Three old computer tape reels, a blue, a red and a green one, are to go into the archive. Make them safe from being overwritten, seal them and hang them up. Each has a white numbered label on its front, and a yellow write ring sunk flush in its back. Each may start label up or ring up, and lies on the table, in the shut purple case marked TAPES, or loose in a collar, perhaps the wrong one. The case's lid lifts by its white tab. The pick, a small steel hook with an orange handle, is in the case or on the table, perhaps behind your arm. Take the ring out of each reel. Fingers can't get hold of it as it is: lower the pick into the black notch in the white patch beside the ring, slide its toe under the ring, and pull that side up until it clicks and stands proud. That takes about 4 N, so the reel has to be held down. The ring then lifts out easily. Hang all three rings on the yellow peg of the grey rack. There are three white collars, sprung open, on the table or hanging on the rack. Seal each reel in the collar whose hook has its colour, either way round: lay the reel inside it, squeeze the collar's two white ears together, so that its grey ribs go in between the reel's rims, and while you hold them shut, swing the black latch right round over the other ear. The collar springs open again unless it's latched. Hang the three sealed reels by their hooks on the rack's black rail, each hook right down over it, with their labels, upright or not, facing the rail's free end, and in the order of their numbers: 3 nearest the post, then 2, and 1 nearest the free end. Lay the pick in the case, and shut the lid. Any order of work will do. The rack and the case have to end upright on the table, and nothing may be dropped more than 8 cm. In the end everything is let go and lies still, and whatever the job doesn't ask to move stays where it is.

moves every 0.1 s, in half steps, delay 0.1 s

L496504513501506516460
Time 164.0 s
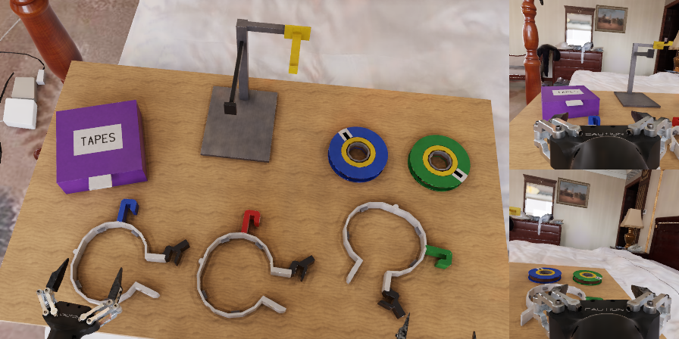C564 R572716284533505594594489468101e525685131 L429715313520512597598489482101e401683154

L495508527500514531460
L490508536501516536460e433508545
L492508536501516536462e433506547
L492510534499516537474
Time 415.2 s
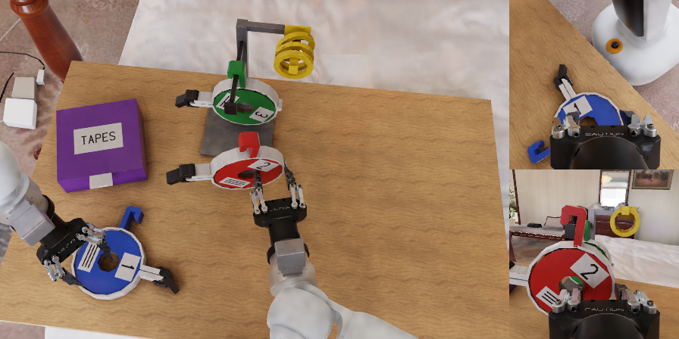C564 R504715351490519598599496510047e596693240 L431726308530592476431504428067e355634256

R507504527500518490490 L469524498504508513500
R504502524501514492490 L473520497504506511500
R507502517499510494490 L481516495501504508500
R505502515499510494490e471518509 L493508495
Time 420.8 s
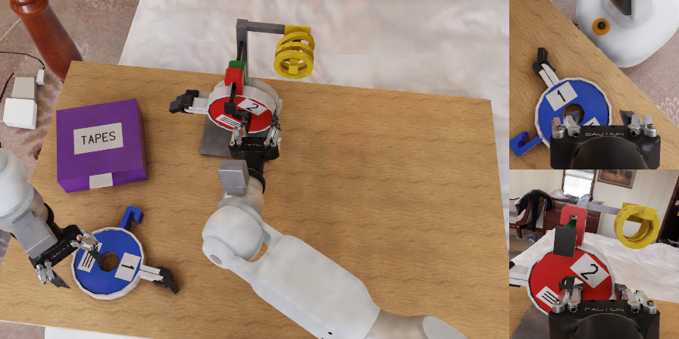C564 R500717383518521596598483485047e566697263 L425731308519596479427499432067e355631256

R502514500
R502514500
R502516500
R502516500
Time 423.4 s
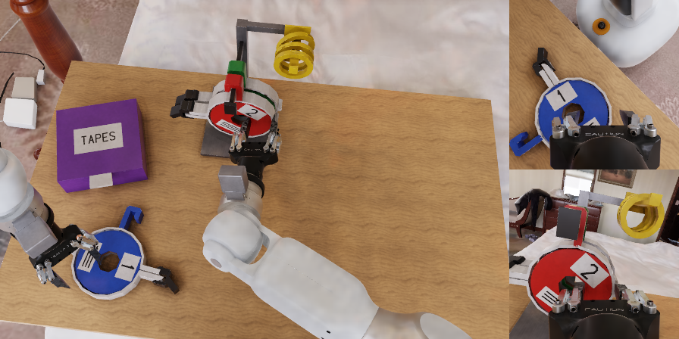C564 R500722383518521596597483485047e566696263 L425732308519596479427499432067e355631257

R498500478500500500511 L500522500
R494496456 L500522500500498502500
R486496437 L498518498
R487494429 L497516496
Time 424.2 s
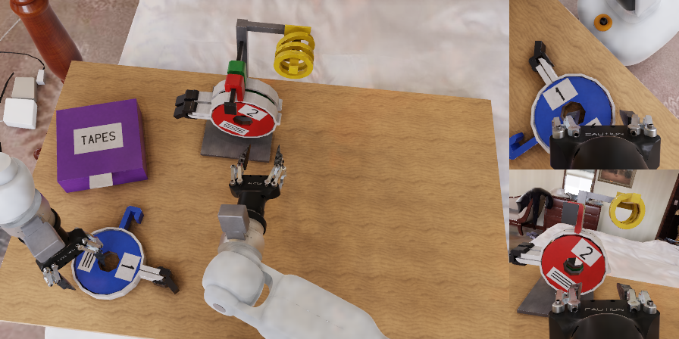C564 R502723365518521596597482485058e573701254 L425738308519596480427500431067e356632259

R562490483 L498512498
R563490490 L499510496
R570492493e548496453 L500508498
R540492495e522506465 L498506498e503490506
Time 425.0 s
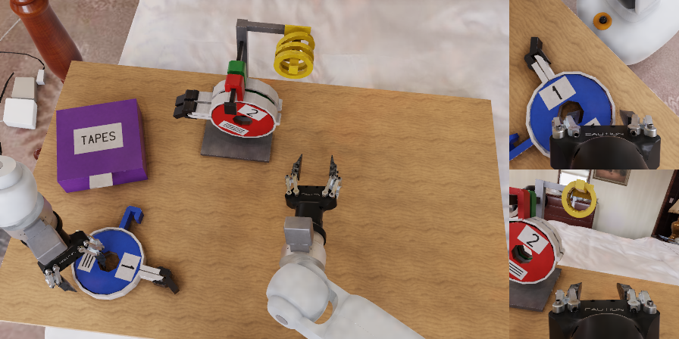C564 R528723360519521596597482485058e591698239 L425740308518596479427499431067e357631260

R528492497
R528492497
R532492496e518496474
R524492498e512500477
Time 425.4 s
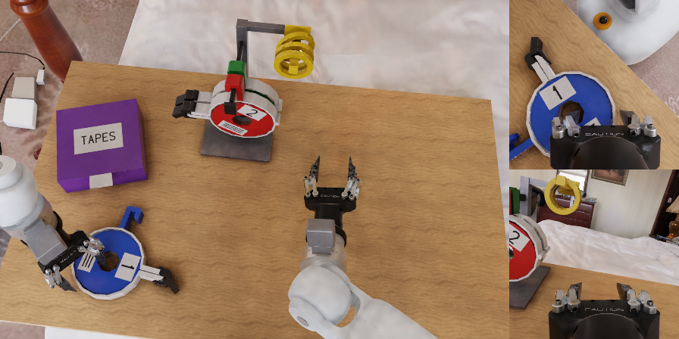C564 R535723359519521596597482485058e597695235 L425740308518596479427499431067e357631260

R518494499
R514492499
R510490498
R510492498
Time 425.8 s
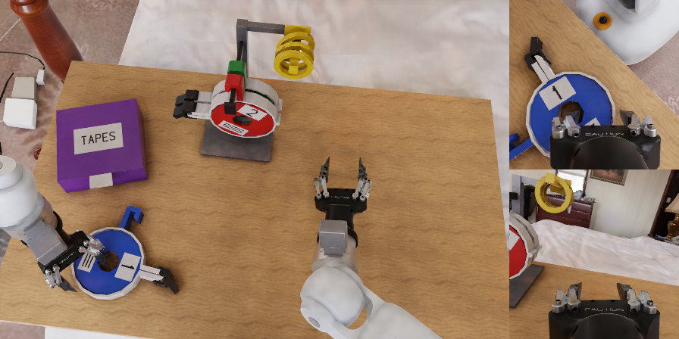C564 R540723359519521596597482485058e599694232 L425740308518596479427499431067e357631260

R510492500
R510492500
R504492501 L500498500500500500460
R498492500 L500500500500500500460
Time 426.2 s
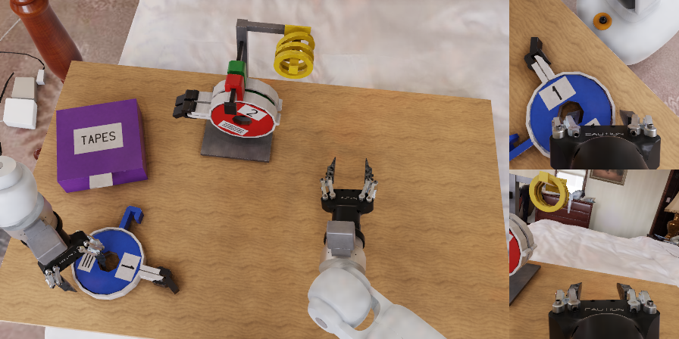C564 R542723359519521596597482485058e601693230 L425740308518596479427499431062e357631260

R496492501 L500500500500500500460
R496492501 L500500500500500500460
R496492501 L500500500500500500460
R496492501 L500500500500500500460
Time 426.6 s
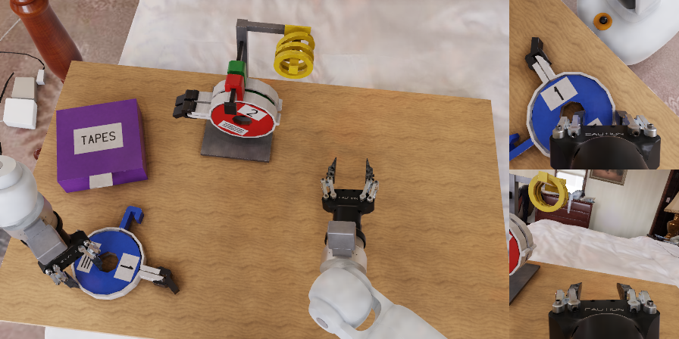C564 R543723359519521596597482485058e601693230 L425740308519596479427499431048e357631260

R498494500
hold
hold
hold
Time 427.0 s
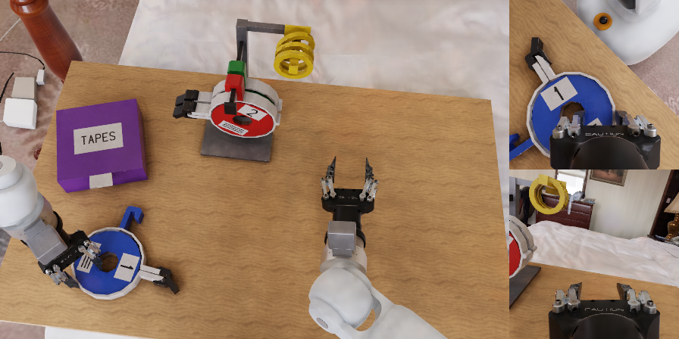C564 R542722359518521596597483485058e601693230 L425740308519596479427499431048e357630259

hold
L503456504502500500490
L505412507504500499490
L529428537523500494490
L545468555537498491490
L549488548537498491490
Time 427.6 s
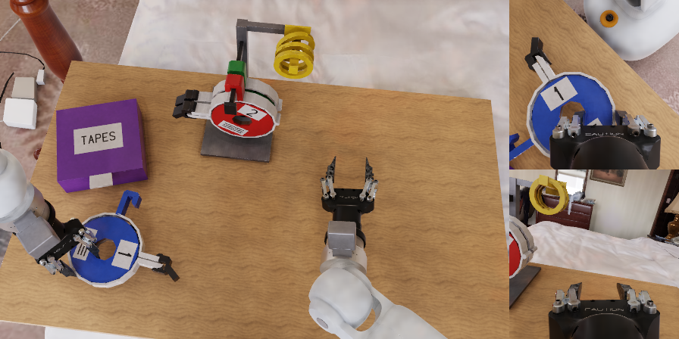C564 R542722359518521596597483485058e601693230 L427730312520597489428507431048e355631255

L552488551537498491490
L552488551537498491490
L549490548537500491490
L549492546537500491490
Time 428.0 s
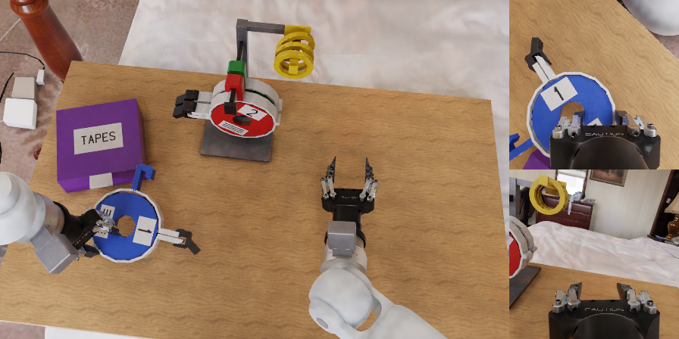C564 R542722359518521596597483485058e601693230 L437728324525595517430530435048e353633251

L549494546537498491490
L549496544535498493490
L547496544535498493490
L549494544535500493490e508514521
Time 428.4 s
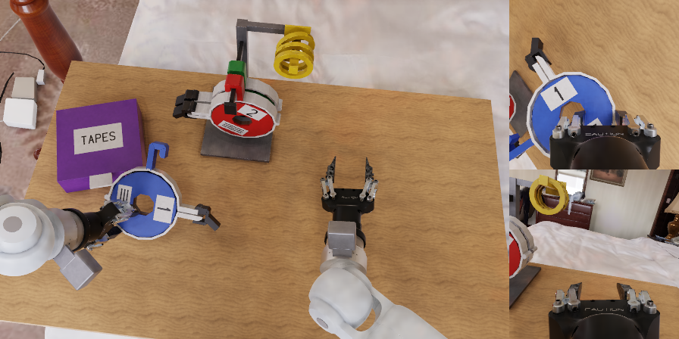C564 R542722359518521596597483485058e601693230 L446727335529585543434550445048e353634252

L546496542535500493490e511516528
L551492547537500491490
L549494548537500491490
L547498546535498493490
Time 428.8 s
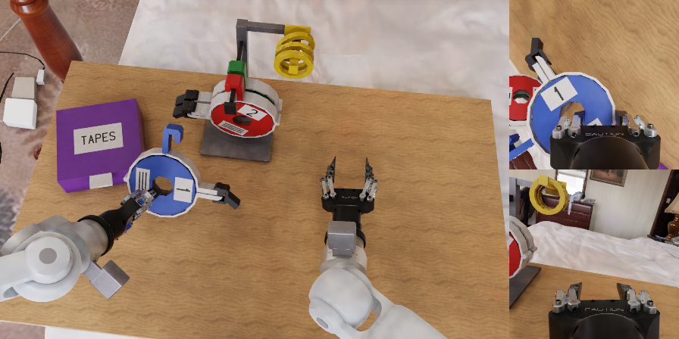C564 R542722359518521596597483485058e601693230 L454726344532571563437565458048e355636258

L544498549535498493490
L547496548535500493490e529564546
L544496551537498493490e511636496
L540494550535496492490
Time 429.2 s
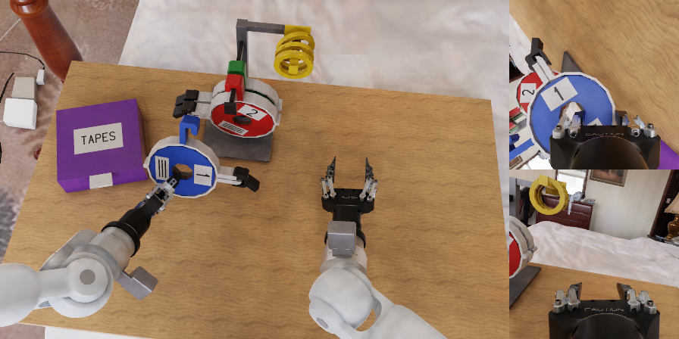C564 R542722359518521596597483485058e601693230 L463726353535551579440577477048e362642270

L529490550531494490490e515650459
L520490545527494491490e520620466
L507496527513494496490
L508494521511496496490
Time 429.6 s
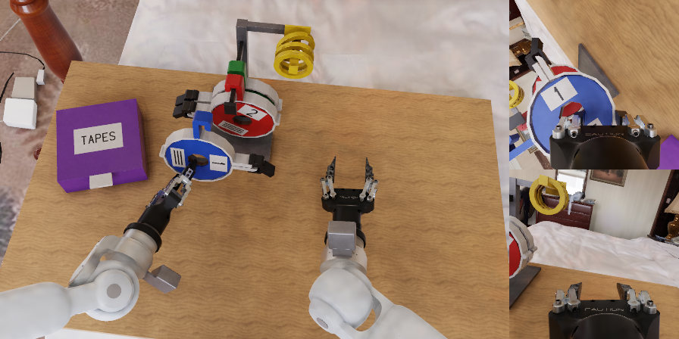C564 R542722359518521596597483485058e601693230 L471726362535531588444583494048e365671263

L513486524513498496490
L512492520511498496490
L510488519512498498490
L509490517512500498490
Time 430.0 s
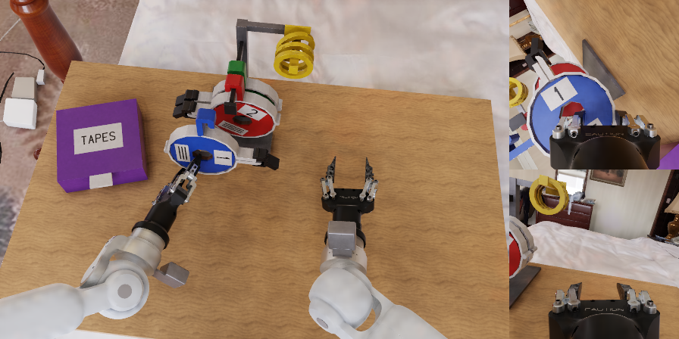C564 R542722359518521596597483485058e601693230 L473725365535524591446584499048e368678262

L509490517509500496490
L507492517510498498490e517540481
L509488515510498498490e518544476
L502494510
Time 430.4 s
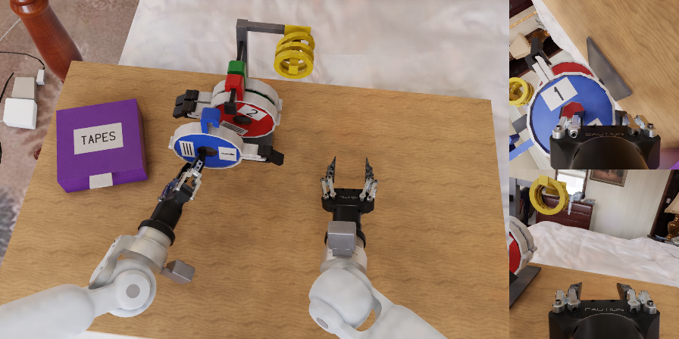C564 R542722359518521596597483485058e601693230 L476725367535517592446584505048e371685260

L497492507
L499492504
L501492504
L501490504
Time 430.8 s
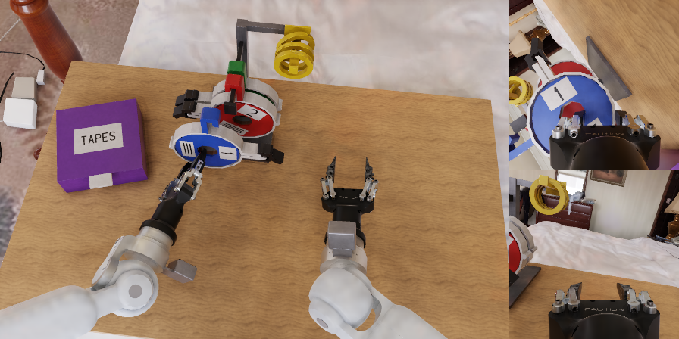C564 R542722359518521596597483485058e601693230 L476725368534517592447585505048e372687258

L501490504
L500492502
L500494502
L500496502
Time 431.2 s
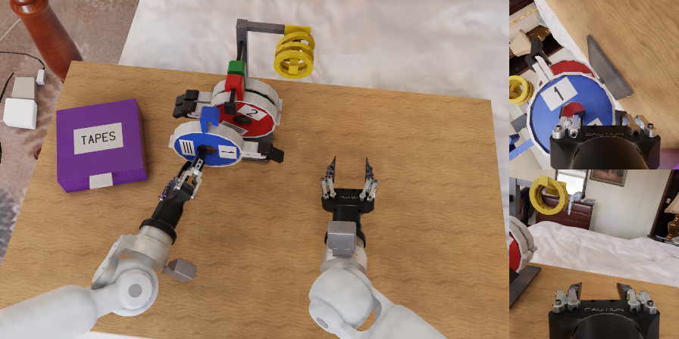C564 R542722359518521596597483485058e601693230 L476724368534516593447585505048e372688259

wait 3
L502498522
L505498540
L500496547e522530496
L499498539e520534486
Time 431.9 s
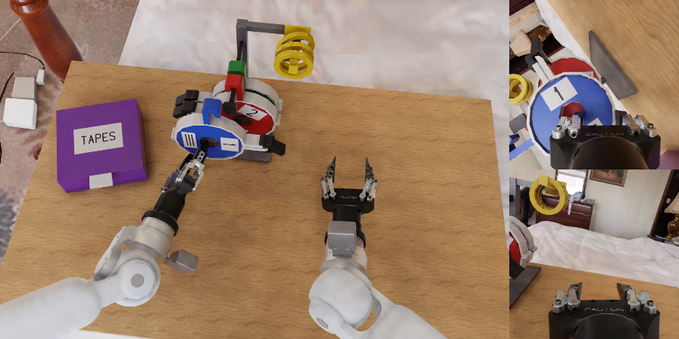C564 R542722359518521596597483485058e601693230 L477723373535515592447585506048e374689260

L494506521
L499504514
L506504513
L507500515e518526487
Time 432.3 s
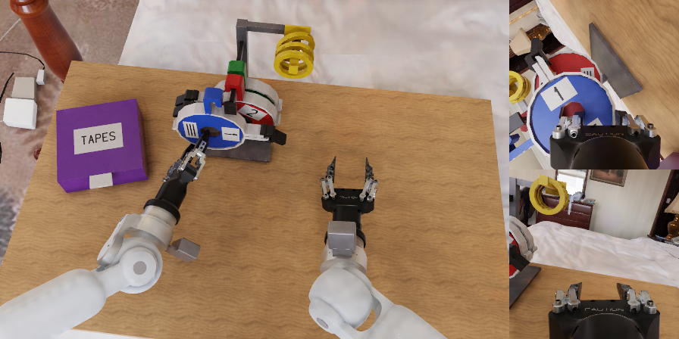C564 R542722359518521596597483485058e601693230 L477723378535515593447585506048e377693259

L504498513e519532482
L504502511
L506502511
L504502511
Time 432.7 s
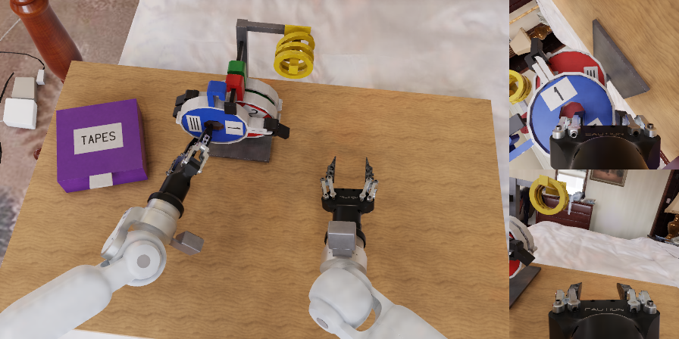C564 R542722359518521596597483485058e601693230 L479722380535515593447585506048e380697258

L501500508e509514492
L499502504e506514489
L498508498
L498508498
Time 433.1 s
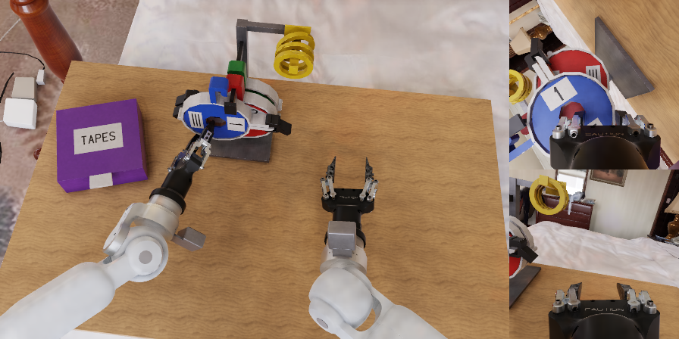C564 R542722359518521596597483485058e601693230 L480721382535515593447585506048e381699257

L498506498
L498506498
L500506498
hold
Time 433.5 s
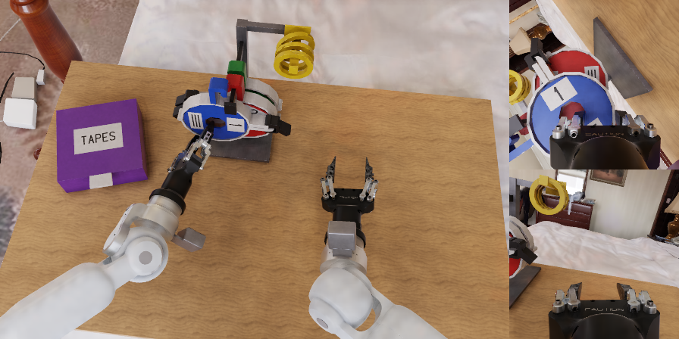C564 R542722359518521596597483485058e601693230 L479722382534515593447585506048e381699257

hold
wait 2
L504502499498502500490
L510502498
L512498498
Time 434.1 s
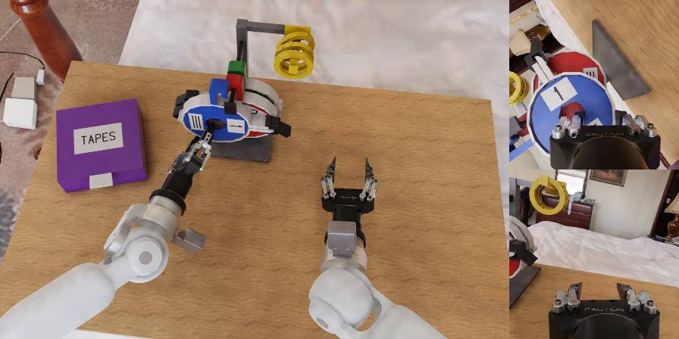C564 R542722359518521596597483485058e601693230 L480723381535516592447585505048e382699257

L516494497
L516496497e518522489
L518494497e522526486
L514498497
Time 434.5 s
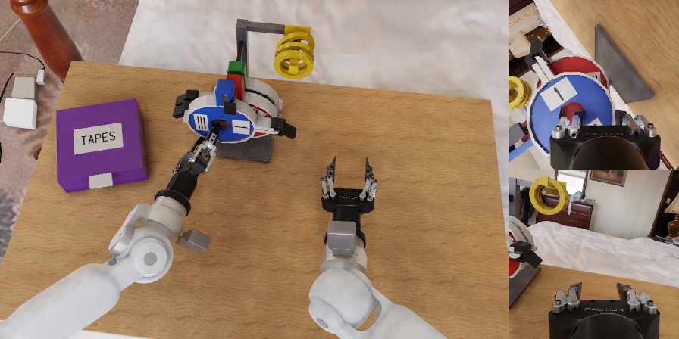C564 R542722359518521596597483485058e601693230 L482723381535516592447584505048e384701257

L514496497
L514500497
L514504497
L508510499e516518487
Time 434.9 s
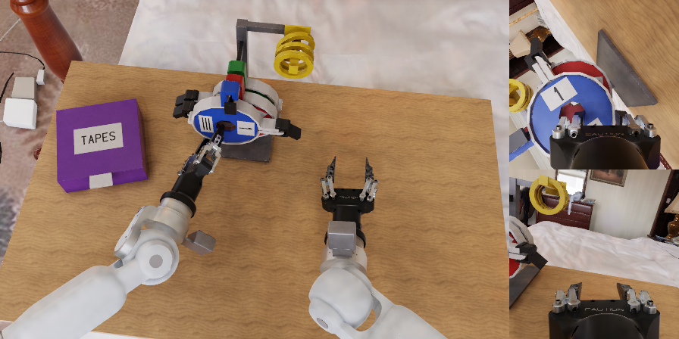C564 R542722359518521596597483485058e601693230 L485723380535517592447585505048e386704255

L502512502e517520483
L500510500
L500508500
L502510500
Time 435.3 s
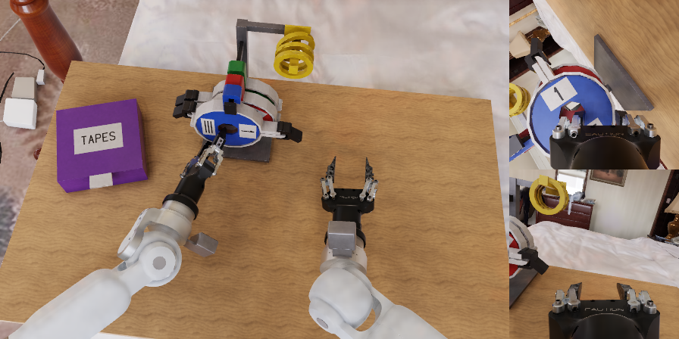C564 R542722359518521596597483485058e601693230 L485726380535517592447585505048e388706254

L500508500
L500510500
L502510500e512514488
L502510500e514516485
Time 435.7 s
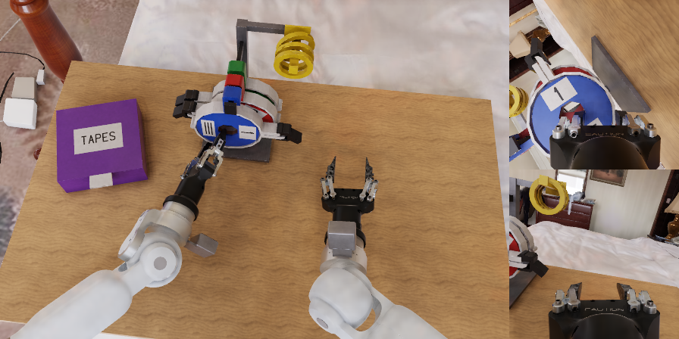C564 R542722359518521596597483485058e601693230 L485727380535516592447585505048e389707253

L500504500
hold
hold
hold
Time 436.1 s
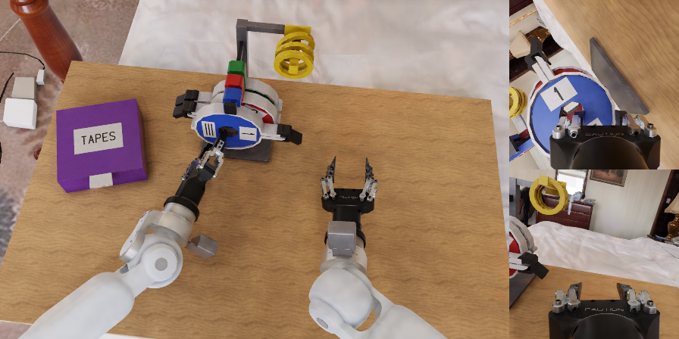C564 R542722359518521596597483485058e601693230 L485728380535516592447585505048e390709251

L500502500498500500514
L500502500498500500513
L500502500500500500511
hold
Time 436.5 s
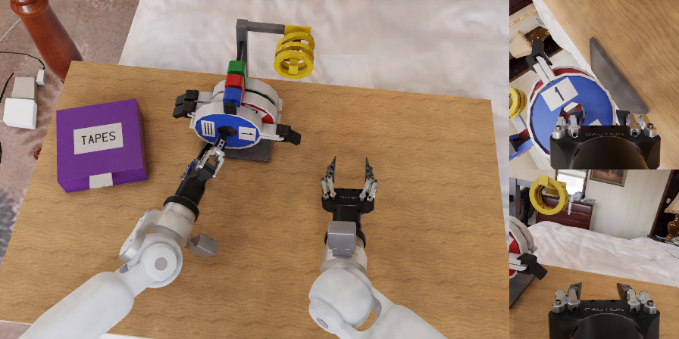C564 R542722359518521596597483485058e601693230 L485728380535516592447585505057e390709251

hold
hold
hold
L498502478
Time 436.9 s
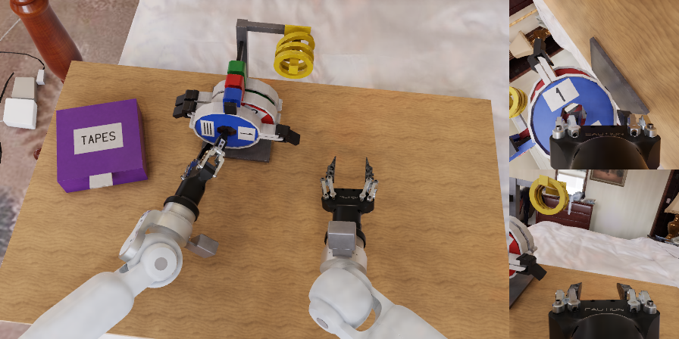C564 R542722359518521596597483485058e601693230 L485728380535516592447585505059e390709251

L496502456
L492498436
L492492432
L493490438e480502449
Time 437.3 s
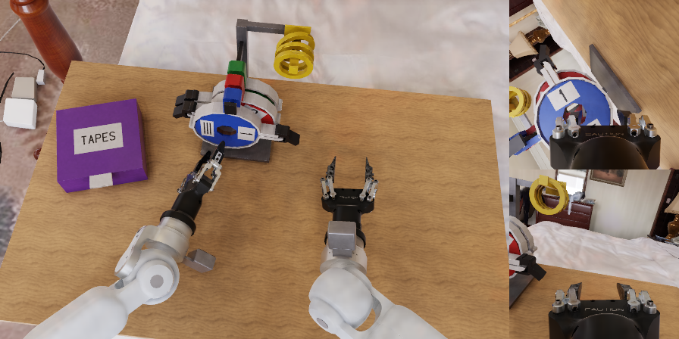C564 R542722359518521596597483485058e601693230 L484728372535516592447585505059e387708246

L499494464e497510460
L493490475
L489482474
L489482472
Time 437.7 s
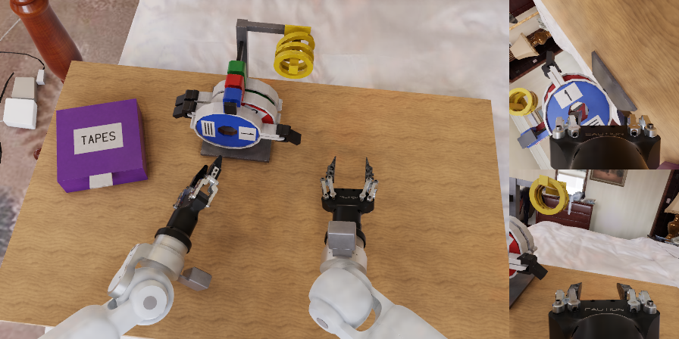C564 R542722359518521596597483485058e601693230 L482727364535517592447585505059e384708239

L492486477e497504470
L493488483e502508469
L495492485
L496490489
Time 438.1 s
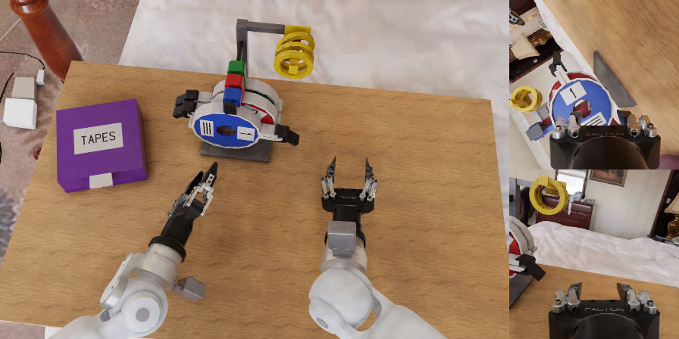C564 R542722359518521596597483485058e601693230 L481724359535516592447585505059e382708234

L496492487
L494490487
L494492489e504506477
L495494495e507508480
